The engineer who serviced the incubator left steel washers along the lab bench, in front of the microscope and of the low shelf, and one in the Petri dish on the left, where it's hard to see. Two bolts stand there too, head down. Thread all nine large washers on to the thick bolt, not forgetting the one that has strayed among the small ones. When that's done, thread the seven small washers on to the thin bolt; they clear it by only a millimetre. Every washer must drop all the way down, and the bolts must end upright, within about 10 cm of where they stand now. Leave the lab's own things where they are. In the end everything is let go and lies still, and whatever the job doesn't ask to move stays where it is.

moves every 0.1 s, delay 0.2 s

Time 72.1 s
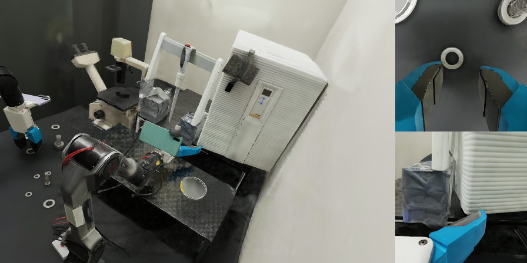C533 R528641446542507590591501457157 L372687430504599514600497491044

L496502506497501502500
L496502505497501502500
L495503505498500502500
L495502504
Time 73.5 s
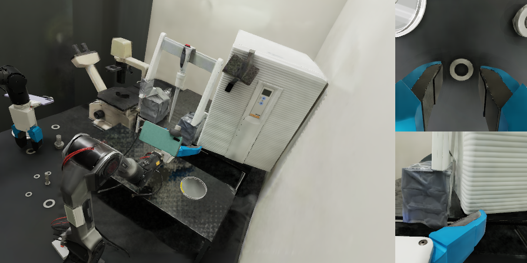C533 R528641446542507590591501457157 L370690433501600509600500491044

L501508500
L500508499
L499508499
L499508499
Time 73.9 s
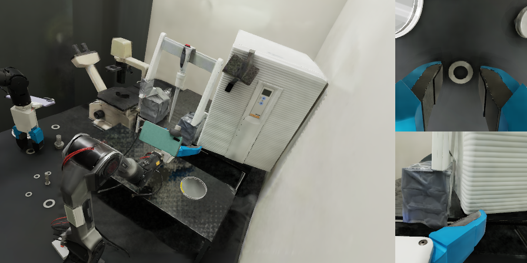C533 R528641446542507590591501457157 L370691434501600508600500491044

L499508499
L499507499
L499506499
L499505499500500500494
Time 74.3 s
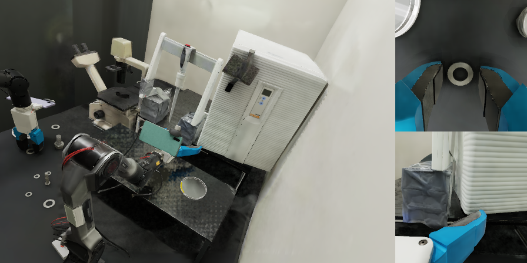C533 R528641446542507590591501457157 L370693434501600508600500490044

L499504499500500500494
L499504499500500500490
L500504499500500500493
L501504499
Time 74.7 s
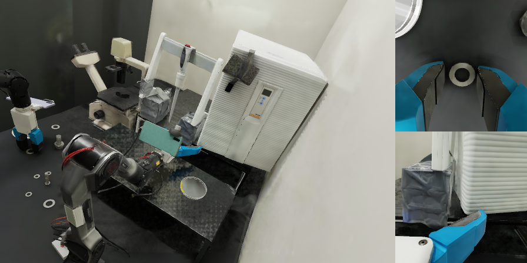C533 R528641446542507590591501457157 L370693434500600508600501491036

L501504499
L501504499
L501504499
L501503499500500500494
L501503499500500500494
L501503499500500500495
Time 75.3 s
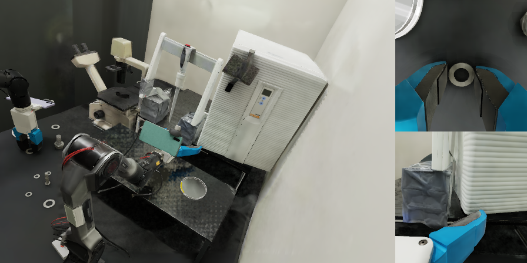C533 R528641446542507590591501457157 L369693434500600508600501491031

L502503499
L502503499
L502504499500500499490
L502504499
L502503499
L502503499
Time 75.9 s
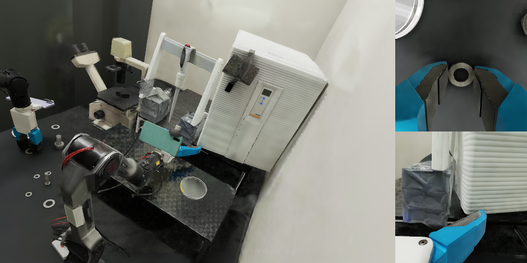C533 R528641446542507590591501457157 L369693434500600508600501490031

L502504499
L502501499
L502498499
L502495499
L502491499501500499490
L504484500504500497490
L505478501506499495490
L507471504510499492490
L508469504511499491490
L511468505513500490490
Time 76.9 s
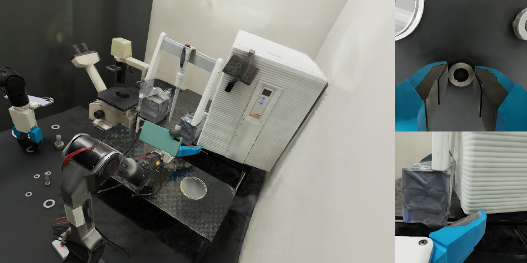C533 R528641446542507590591501457157 L371689435504599514600497491031

L514468507515499488490
L517469508516499488490
L518470510516499488490
L519474509514499490490
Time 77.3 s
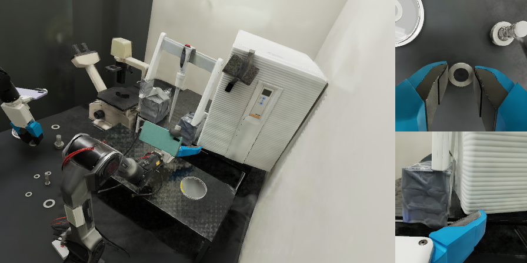C533 R528641446542507590591501457157 L375680436516595528599486490031

L519477510512499492490
L516482508509499494490
L512487507506499496490
L508490505505500497490
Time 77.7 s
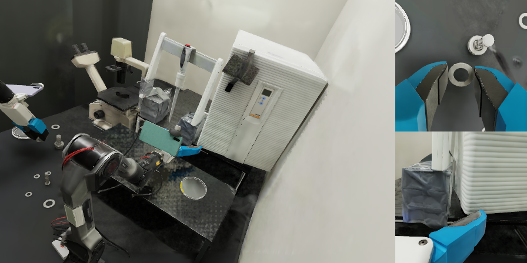C533 R528641446542507590591501457157 L381675438524589539597479489031

L504492504504500498490
L502493504503500499490
L501492504
L501492504
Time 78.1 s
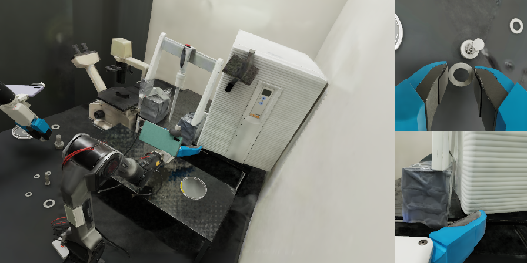C533 R528641446542507590591501457157 L383675438525588540597478489031

L501491504
L501492504
L501492503
L501493503
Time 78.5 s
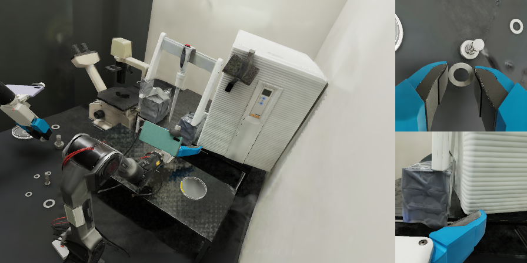C533 R528641446542507590591501457157 L383675438525588541597478488031

L501494502
L500497501
hold
hold
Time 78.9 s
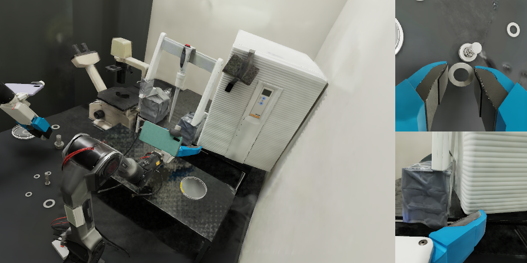C533 R528641446542507590591501457157 L383673439526587542597477488031

hold
L505501506
L511502512
L516504517
L517507519
L512506515
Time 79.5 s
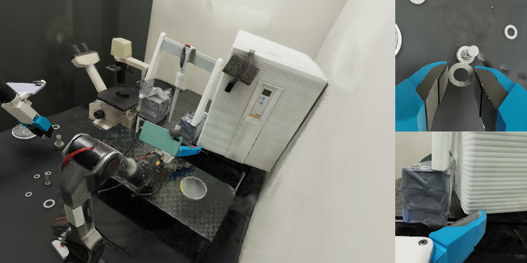C533 R528641446542507590591501457157 L385673440526587542597477488031

L510506514
L509506513
L508506511
L507506509
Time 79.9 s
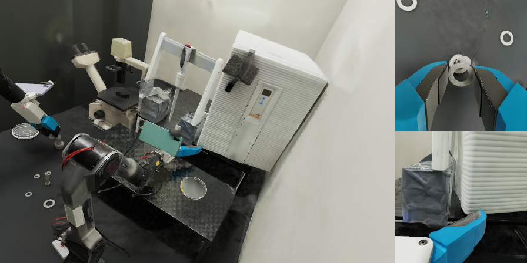C533 R528641446542507590591501457157 L389674444526587542597477487031

L506507509
L504506507
L503506506
L503506506
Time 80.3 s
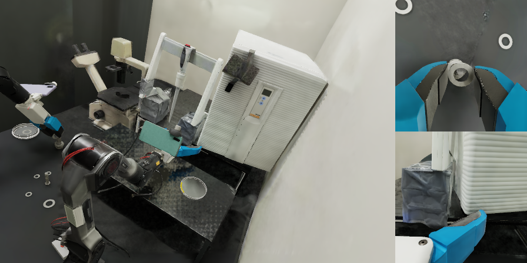C533 R528641446542507590591501457157 L391675446526587542597477487031

L502507505496499503490
L501509504492499506490
L499510502487499510490
L499512498483499513490
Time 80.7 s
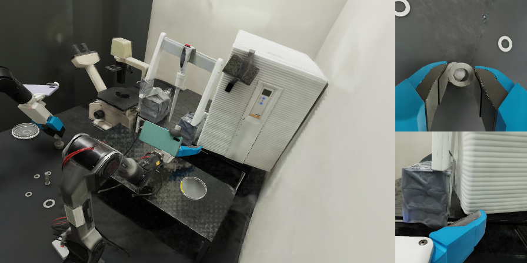C533 R528641446542507590591501457157 L392676449524588541597479488031

L498511496487500510490
L497509495492500506490
L497507495496500502490
L498506497497500501490
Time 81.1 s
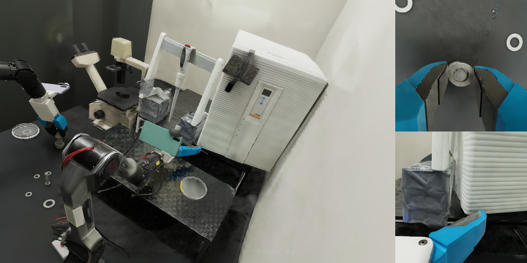C533 R528641446542507590591501457157 L392677449515594530599487491031

L499506498497500501490
L499506497
L499505498
L499503498
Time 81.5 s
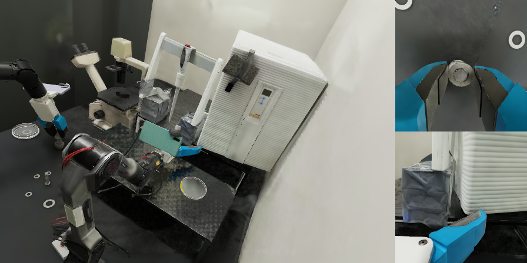C533 R528641446542507590591501457157 L392678449514595529599488491031

L499502499
hold
hold
hold
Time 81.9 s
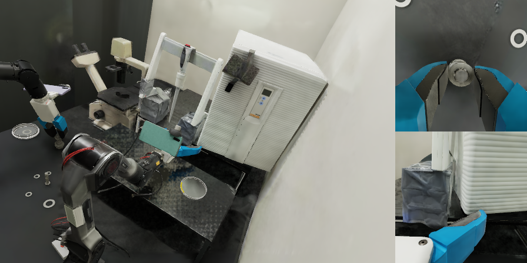C533 R528641446542507590591501457157 L392678449514595528599488492031

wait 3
L500501500497500502490
L500502500494500505490
L500504499495500504490
L499506499497500502490
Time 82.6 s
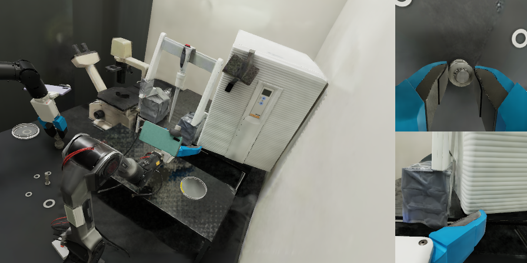C533 R528641446542507590591501457157 L392679449512596526599489492031

L499508499
L500509499
L500510499
L501510500
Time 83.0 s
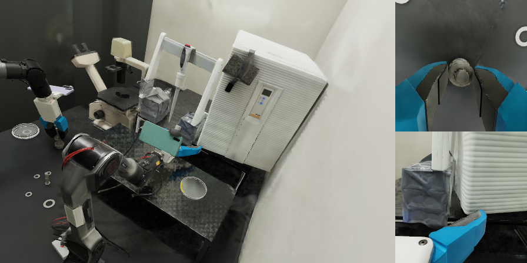C533 R528641446542507590591501457157 L391680449510597523599492492031

L500508500500500500514
L500506500500500500505
L501504500501500500510
L501503501501500500506
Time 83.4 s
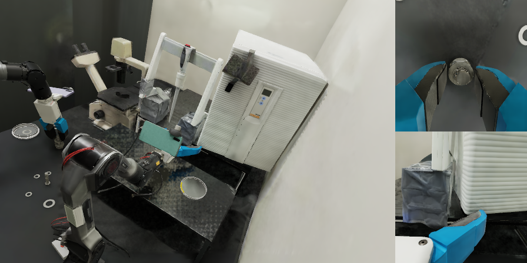C533 R528641446542507590591501457157 L391681448510597522599492492039

L501501502500500500505
L501497504
L500492507501501500500
L500486510502502499500
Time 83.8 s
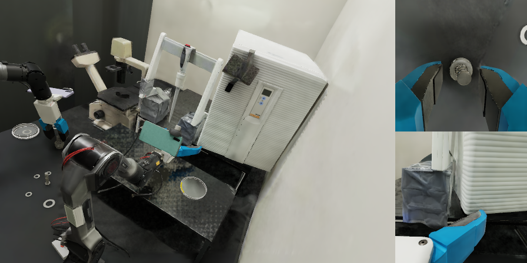C533 R528641446542507590591501457157 L391682448510597522599492492044

L502481514503504499500
L504478517504506499500
L515480520503509500500
L525483522503511501500
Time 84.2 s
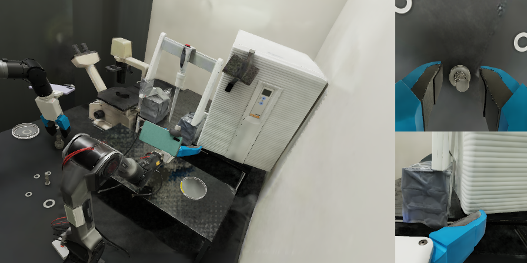C533 R528641446542507590591501457157 L392678453511596525599491490044

L526488519502510501500
L531498513501511502500
L535506507500512503500
L539511505500514503500
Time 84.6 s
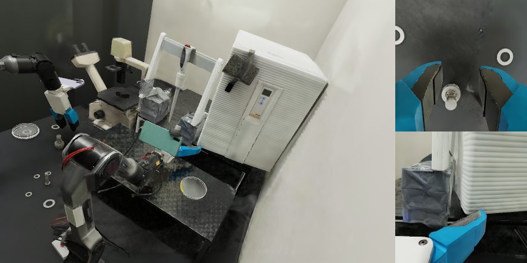C533 R528641446542507590591501457157 L400674462514595527597492478044

L539516501500514504500
L536517499500512503500
L533516498500510503500
L526511500500508502500
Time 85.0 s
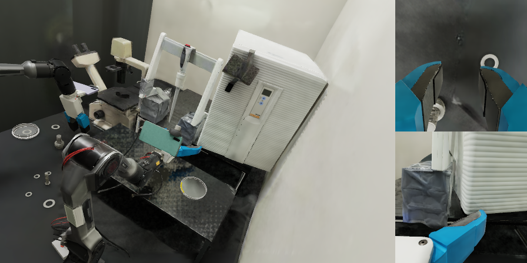C533 R528641446542507590591501457157 L412680462513596524594496465044

L522508500500506501500
L517506499500505501500
L514506497500504501500
L512505497500504501500
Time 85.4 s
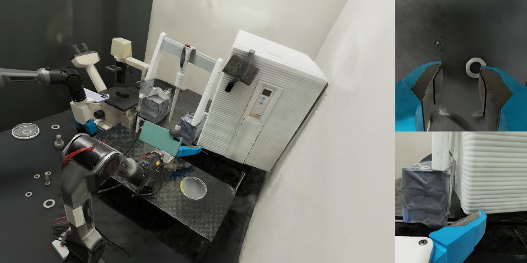C533 R528641446542507590591501457157 L418685462512597522591498459044

L510504497499503501500
L509502497
L508502496500502501500
L507503494
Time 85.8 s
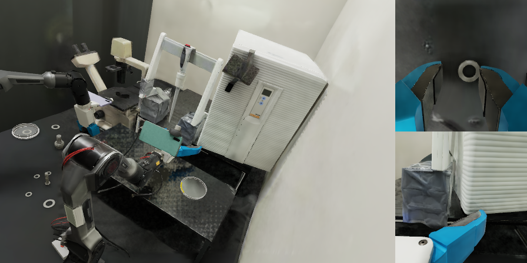C533 R528641446542507590591501457157 L421687462511597520590499456044

L506503494
L504501496
L502499498
hold
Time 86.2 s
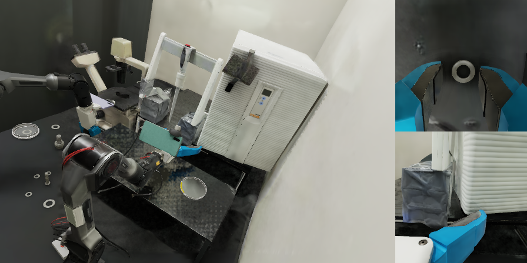C533 R528641446542507590591501457157 L423689461511597520589499455044

hold
hold
hold
hold
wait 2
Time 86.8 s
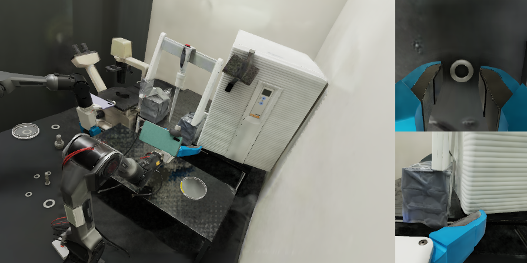C533 R528641446542507590591501457157 L423689460511597520589499455044

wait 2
L500502501499500501500
L501505501498500502500
L500508501497500503500
L499509500497500503500
L498508498498500502500
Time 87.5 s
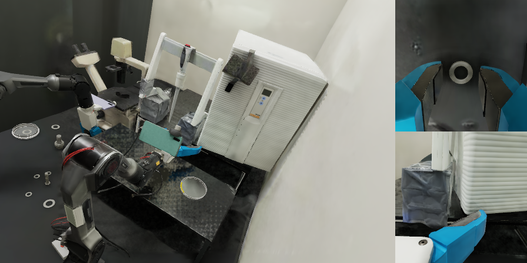C533 R528641446542507590591501457157 L424690461510598519589500455044

L498506499
L498505499
L498506499
L498507499
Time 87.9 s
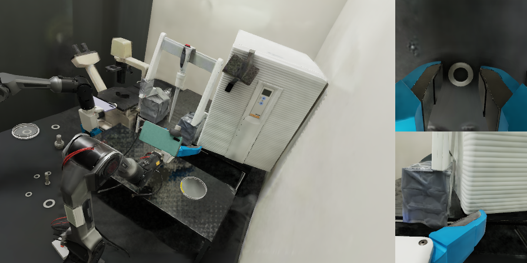C533 R528641446542507590591501457157 L424691461509598518589500455044

L499506500
L500505501
L500505501
L500505501499500500494
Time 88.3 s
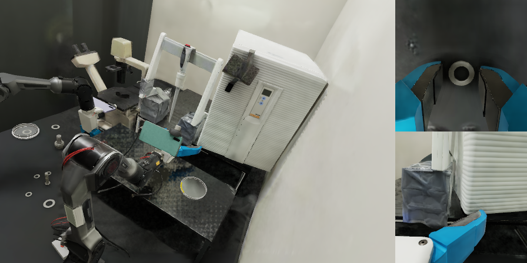C533 R528641446542507590591501457157 L423692460508598518589501455044

L500505501499500500494
L500505501499500500490
L500505501499500500493
L500505500
L500505500
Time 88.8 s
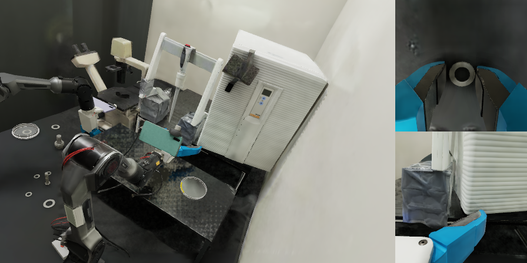C533 R528641446542507590591501457157 L423692461508598518589501455034

L500504500
L500504500
L500504499499500500494
L501504499499500500494
L501504499
L501504499
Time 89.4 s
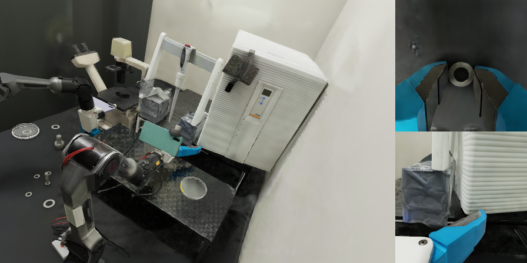C533 R528641446542507590591501457157 L423692461508598518589501455031

L501504499
L501504499500500500490
L501504499
L501504499
L501504499
L501504499
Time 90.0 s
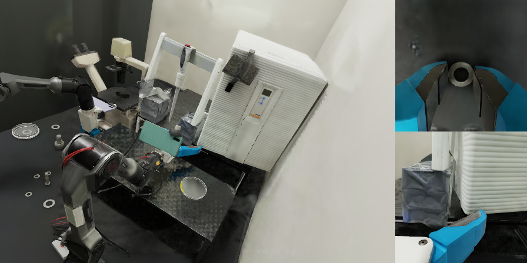C533 R528641446542507590591501457157 L423692461508598518589501455030

L501501499
L501499499
L500497498
L500494497
L497487494501499499490
L495480491502498498490
L488469484504495496490
L483458480506492493490
L475450477509489489490
L469448476512487487490
L466455477512487486490
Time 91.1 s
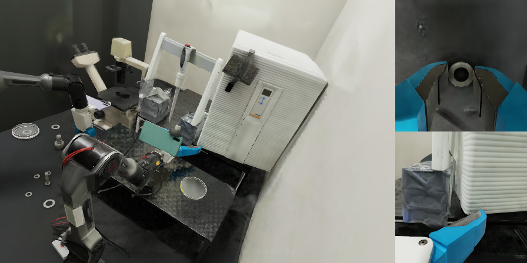C533 R528641446542507590591501457157 L417685454512597521592497461030

L467462479512488486490
L475470486509491489490
L474475487509491489490
L471477486509491488490
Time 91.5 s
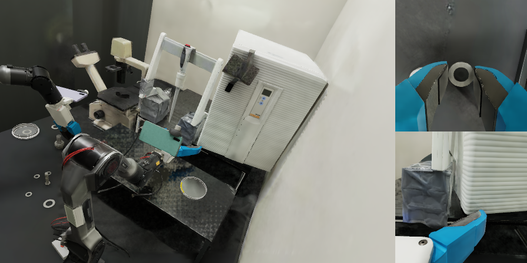C533 R528641446542507590591501457157 L406675445519592533596489474030

L475480489508493489490
L474484491507493490490
L476486493506495491490
L477488493506495492490
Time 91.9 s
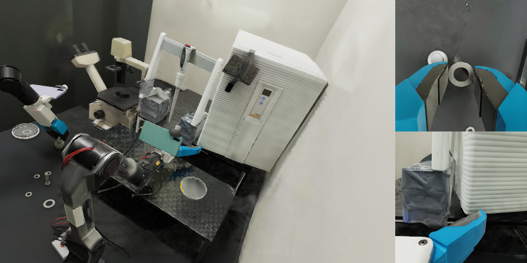C533 R528641446542507590591501457157 L397673440525588541596482481030

L483489496505496493490
L486491499505496494490
L488492500505498495490
L489492501504498495490
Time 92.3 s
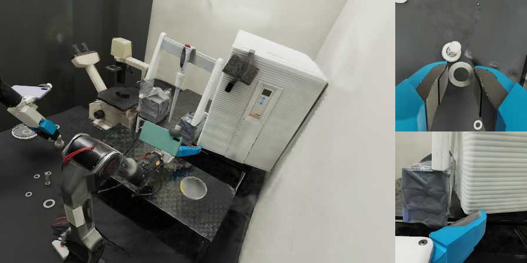C533 R528641446542507590591501457157 L391673437527585544596477484030

L490492502504498496490
L492491502504498496490
L493493501503499496490
L492493503503499497490
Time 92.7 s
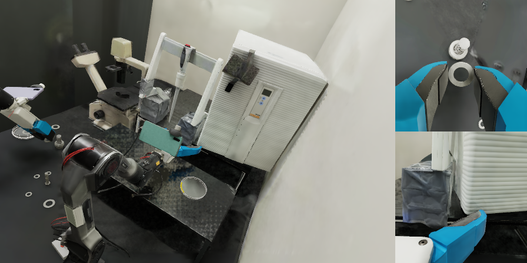C533 R528641446542507590591501457157 L387674436529584547596475486030

L493493503503499497490
L496492502503500497490
L499491502502500497490
L500490502502500497490
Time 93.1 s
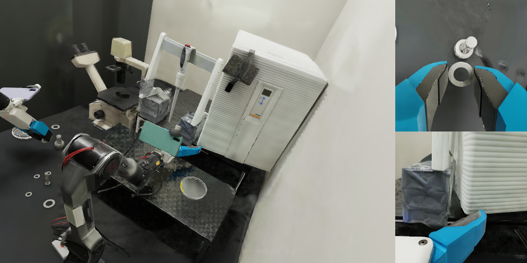C533 R528641446542507590591501457157 L384675436529583548596474486030

L501490502502500498490
L501490502503500498490
L501489502503500497490
L500491503502500498490
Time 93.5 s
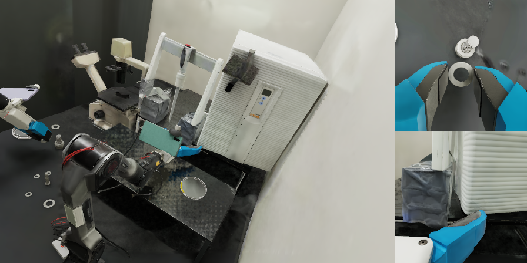C533 R528641446542507590591501457157 L384675436529583547596474486030

L500494502
L501496501
L501496501
L500497501
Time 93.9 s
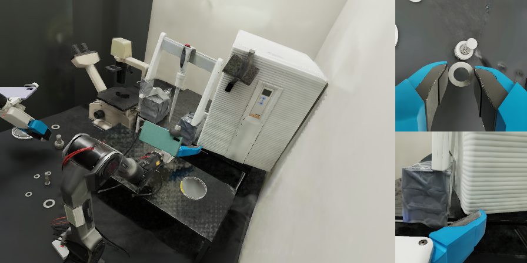C533 R528641446542507590591501457157 L384673437531582549595473486030

hold
hold
hold
hold
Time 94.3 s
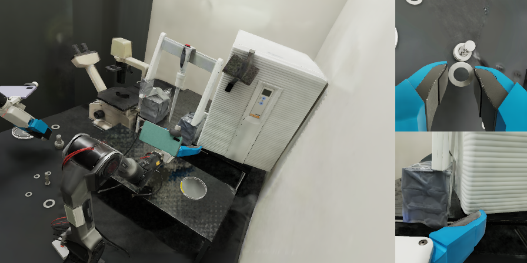C533 R528641446542507590591501457157 L384672437531581549595472485030

L505502508
L509503516
L514504522
L517506522
L513506515
L511506513
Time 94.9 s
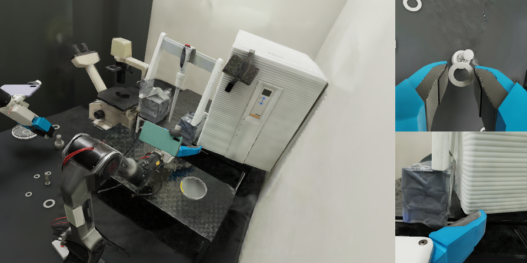C533 R528641446542507590591501457157 L387673442531582549595473486030

L510506512
L509506510
L508506509
L508506508
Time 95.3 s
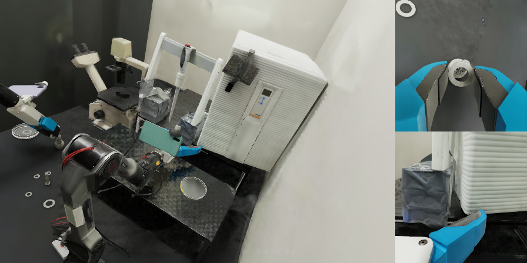C533 R528641446542507590591501457157 L389674446531582549595472486030

L506505506
L505505504
L505505503
L504507503496500503490
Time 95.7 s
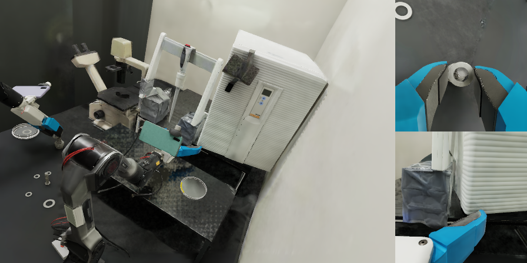C533 R528641446542507590591501457157 L390675447531581549595472486030

L503509502493500506490
L502510501488500510490
L499512498484499513490
L498510497487499510490
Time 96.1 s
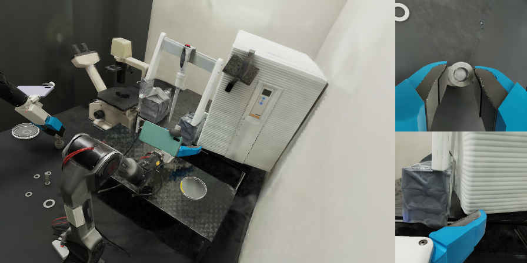C533 R528641446542507590591501457157 L392676449529584546596475487030

L498509496492500506490
L497508496496500503490
L498507497497500502490
L498506498
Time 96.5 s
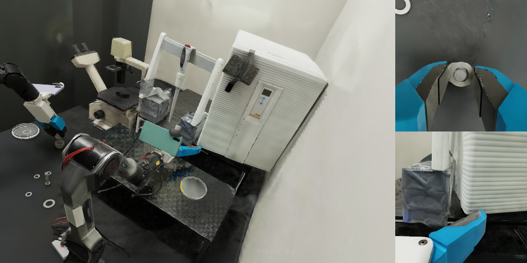C533 R528641446542507590591501457157 L392677449521591536598482490030

L499505498
L499504498
L499503499
L498502499
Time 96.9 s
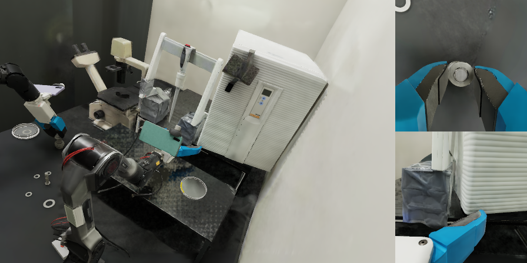C533 R528641446542507590591501457157 L392678449520591535598482490030

L499501499
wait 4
L500502500495500504490
L500503500490500508490
L500505500489500509490
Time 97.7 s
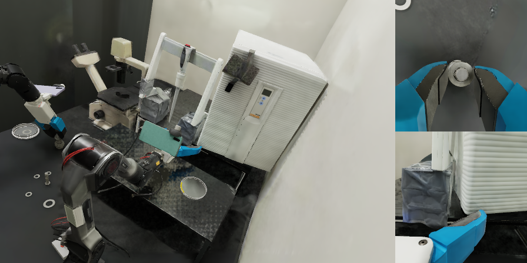C533 R528641446542507590591501457157 L392678448519592534598483490030

L499507499491500508490
L499508499495500504490
L499509499497500502490
L499507499499500501514
